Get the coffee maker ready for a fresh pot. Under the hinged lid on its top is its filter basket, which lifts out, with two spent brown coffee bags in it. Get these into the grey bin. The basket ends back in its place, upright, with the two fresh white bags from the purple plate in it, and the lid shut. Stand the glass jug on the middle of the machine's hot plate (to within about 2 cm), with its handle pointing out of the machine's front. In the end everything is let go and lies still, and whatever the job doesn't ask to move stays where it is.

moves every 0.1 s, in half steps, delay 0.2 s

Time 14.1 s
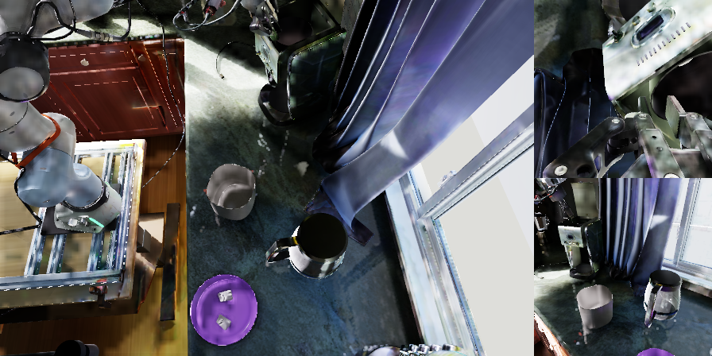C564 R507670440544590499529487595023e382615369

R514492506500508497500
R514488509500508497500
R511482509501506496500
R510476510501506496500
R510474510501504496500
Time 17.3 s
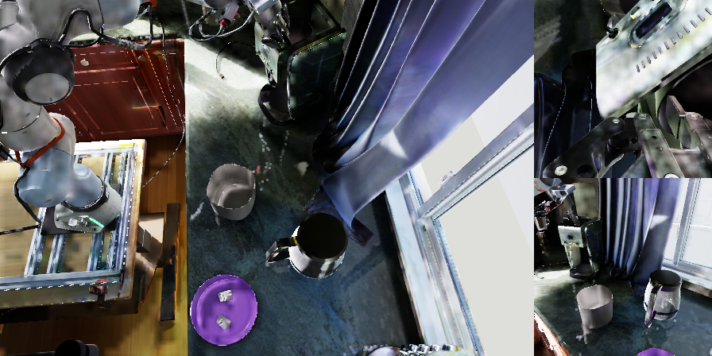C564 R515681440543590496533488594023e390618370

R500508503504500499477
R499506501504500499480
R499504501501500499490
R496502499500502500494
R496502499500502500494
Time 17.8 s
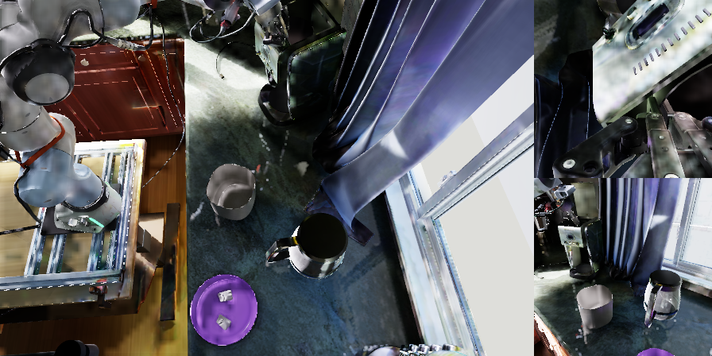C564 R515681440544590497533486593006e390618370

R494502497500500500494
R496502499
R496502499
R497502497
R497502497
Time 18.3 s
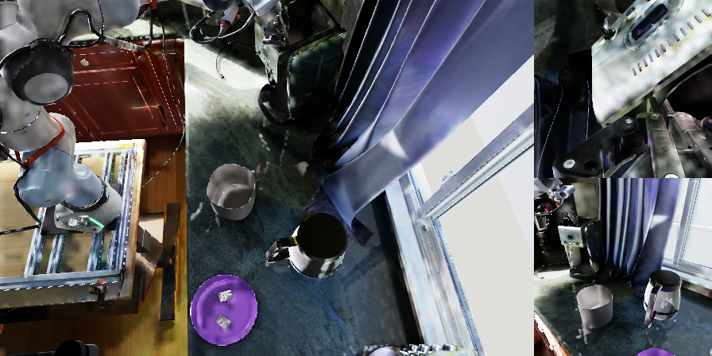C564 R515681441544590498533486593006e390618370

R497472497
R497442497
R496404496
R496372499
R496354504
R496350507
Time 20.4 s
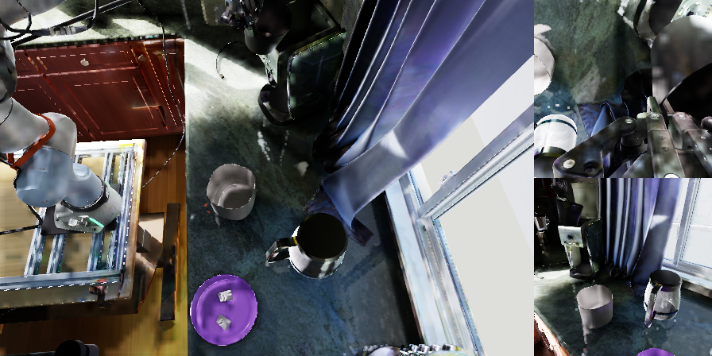C564 R491651417522598502564484576006e372613365

R456534453520514511494
R459544447521516513494
R472532460517512509494
R472534460518510507494
R469536460520510509494
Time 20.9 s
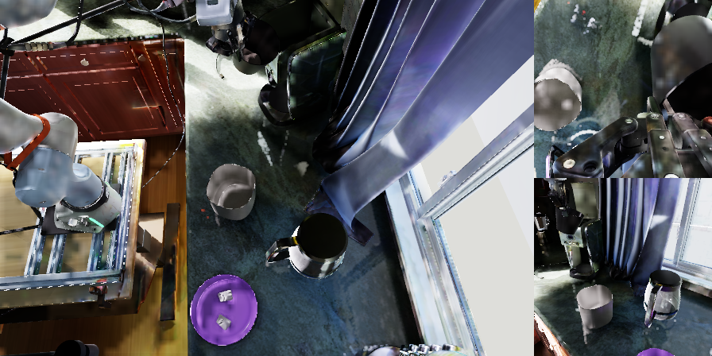C564 R482659406512599509575485565006e362612362

R468542453521512510494
R475530463517508506494
R476530462518510504494
R473532462521510504494
R468538456524512507494
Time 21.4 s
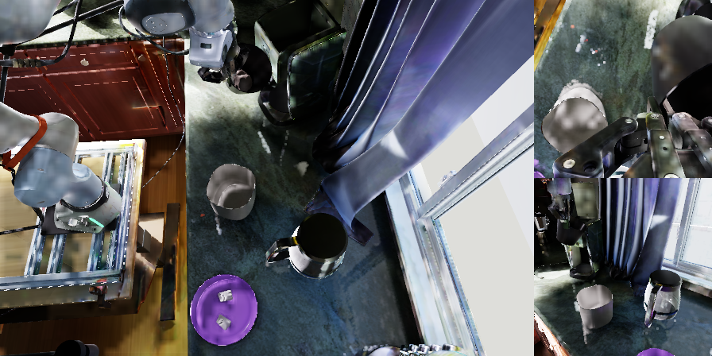C564 R477669396505598518583486555006e356612360

R476526465520508503494
R476528465521508502494
R475530463524510502494
R471536456525512503494
R480524466520508500494
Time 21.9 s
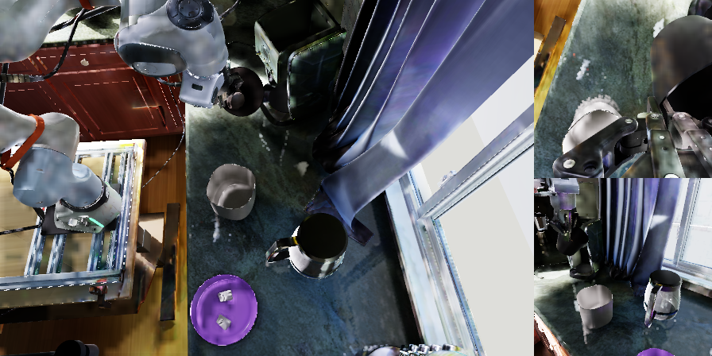C564 R471678387500596529589486544006e351612358

R479526465521508499494
R479528465523510500494
R475536457527512502494
R483524466521508499494
R486526466521508499494
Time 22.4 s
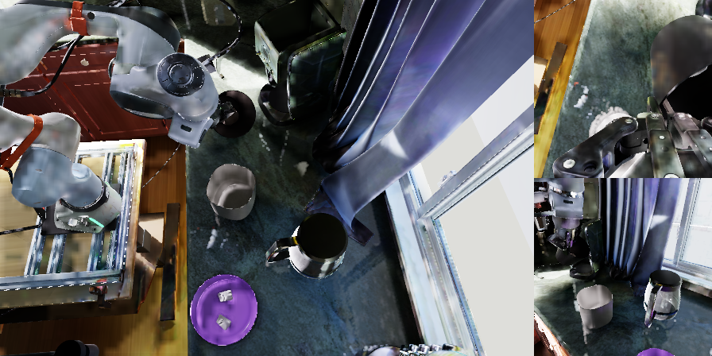C564 R465687379498591540593486535006e347613357

R489524472521510499494
R489524472520510500494
R493522473518508499494
R500510480513506496494
R507506487511504494494
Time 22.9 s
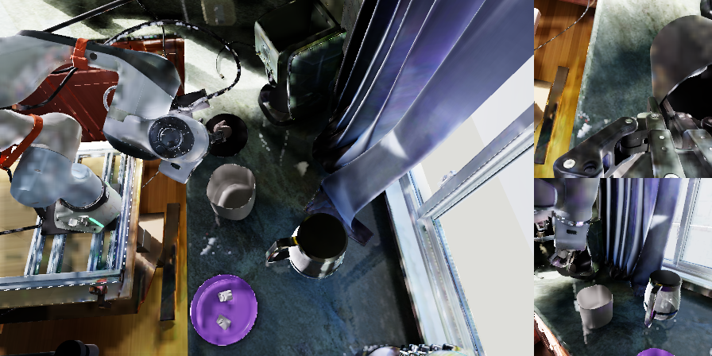C564 R458698370497584553596488524006e345613356

R511502492509502494494
R514500494509502494494
R514500494509502494494
R517498494509502494494
R518498493507502496494
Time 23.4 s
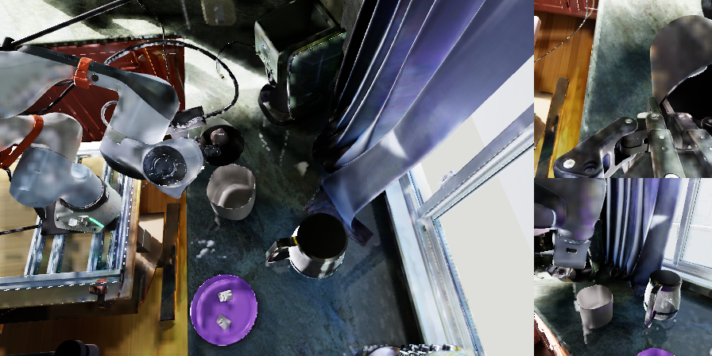C564 R456703367498581559597488519006e345613355

R520500492507502496494
R521498493506500494494
R524492493504498493494
R525488494503498494494
R525484497503498494494
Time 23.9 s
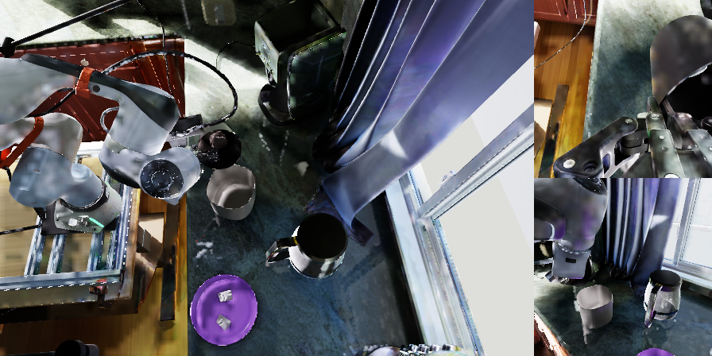C564 R454706366499579561598489516006e345613355

R525482497503498494494
R525482497501498493494
R524484496
R520488497
R513494499
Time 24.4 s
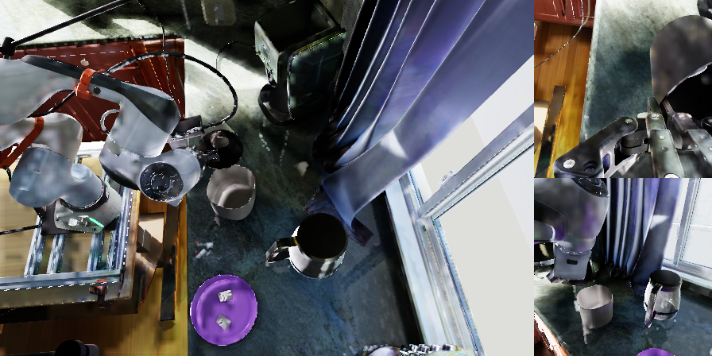C564 R455705366500578562598487516006e346613354

R506498500
hold
hold
hold
R496498501
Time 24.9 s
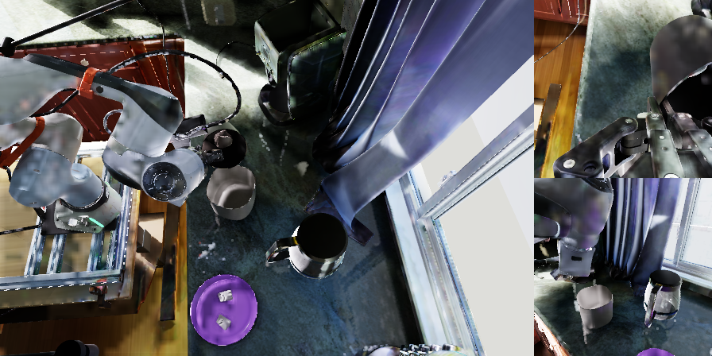C564 R458704365501578562598485517006e347613354

R496498501
R496498501
R496498501
R496498501
R496498501
R496498501
R497502497511500503494
R499506493521500507494
R503516483535500510494
R509524475544500513494
R516528470548500514494
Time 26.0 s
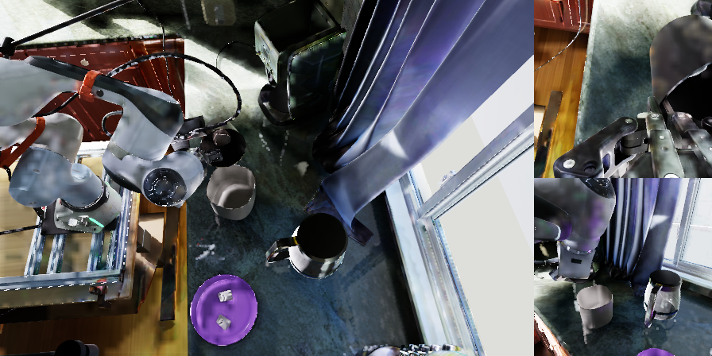C564 R457704366500574567598486516006e349613354

R521530468551500514494
R523530469552498516494
R523530469551498517494
R521530468551496517494
R521530468551496517494
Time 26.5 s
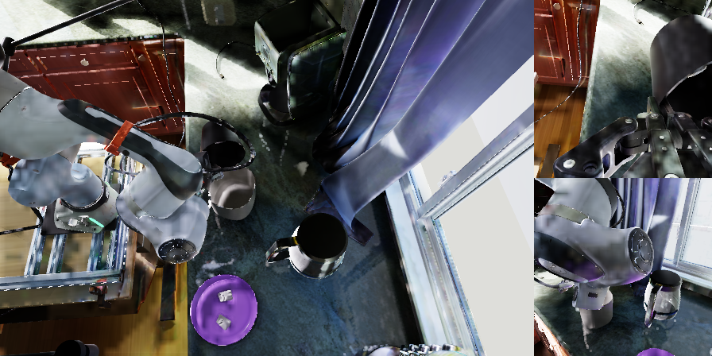C564 R456706363496552586599488511006e364612349

R520528466549498516494
R519528468549498516494
R517528466551498517494
R516526468548496517494
R513526473534496514494
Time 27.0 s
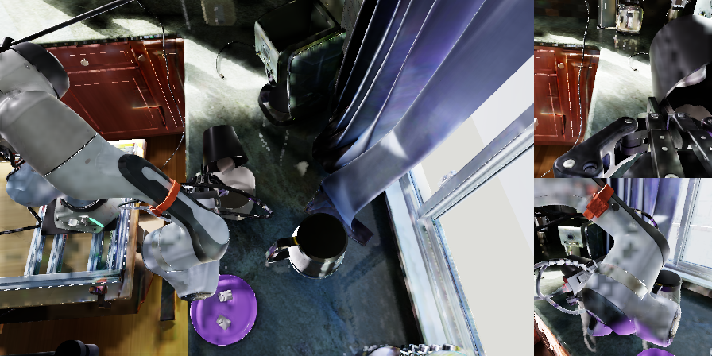C564 R458708359493515599599494508006e391619342

R511526477530496513494
R510520482531496511494
R509516483530496510494
R507518482528496511494
R506522483528496511494
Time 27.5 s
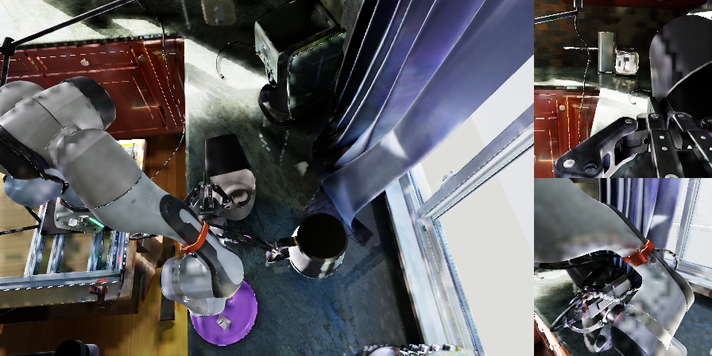C564 R460709355493490599600498507006e407629335

R504520487520496509494
R504518493511496509494
R503514497503496506494
R500510500
R500508500
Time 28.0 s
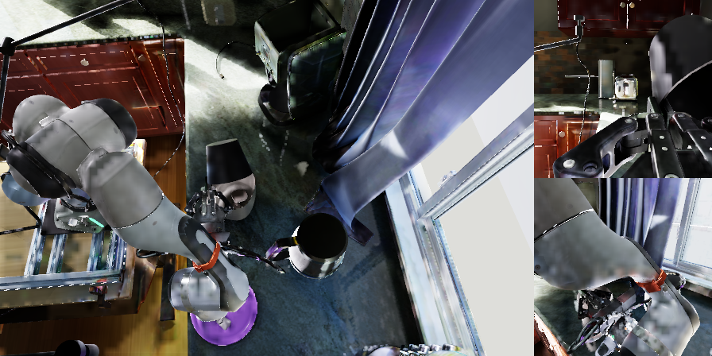C564 R461711352493475597600501507006e415636331

R499508501
R497508503
R497508503
R496508501
R497506500
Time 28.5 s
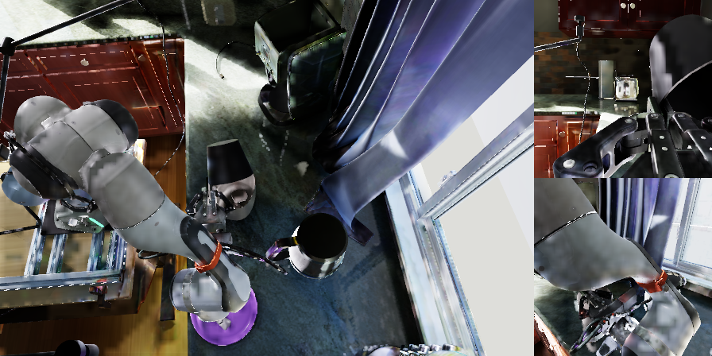C564 R461711352493475597600501508006e415637330

R497504500
hold
hold
hold
hold
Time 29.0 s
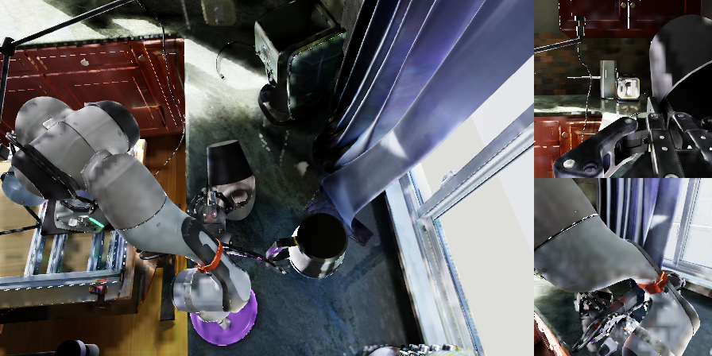C564 R461712352492475596600502509006e415637330

hold
R501482507493498493494
R504462510485496487494
R511436526473492476494
R517416540463492469494
R522406554456490464494
R524404561452492463494
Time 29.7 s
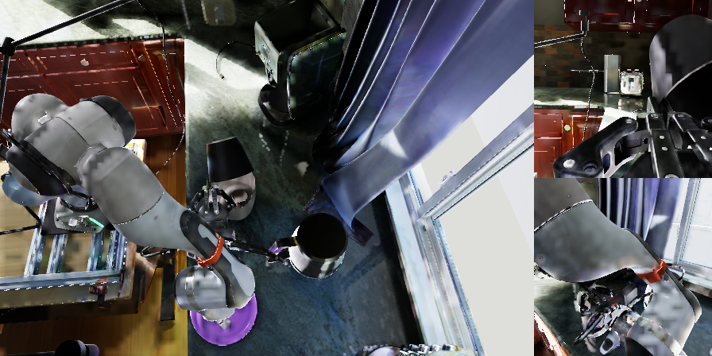C564 R462710352489479597599499511006e414636331

R524408567452492463494
R525416568455494463494
R527422569456494464494
R527428569459494464494
R528432568459494464494
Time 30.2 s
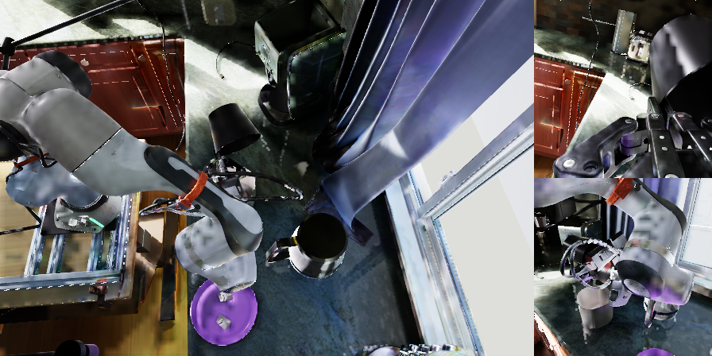C564 R468693362479509597596481522006e398622342

R531432568459492464494
R532434567458492466494
R535434567456492464494
R535434567458494463494
R536434565459494464494
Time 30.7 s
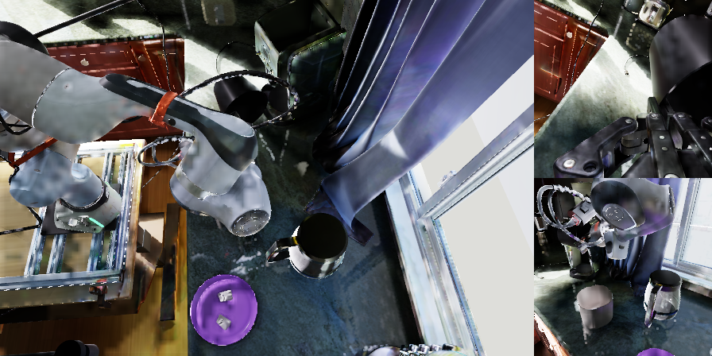C564 R475679377479542588587467537006e382615349

R536436565459494464494
R539436565459492464494
R542438565461492466494
R545440565461492466495
R546442567461492466494
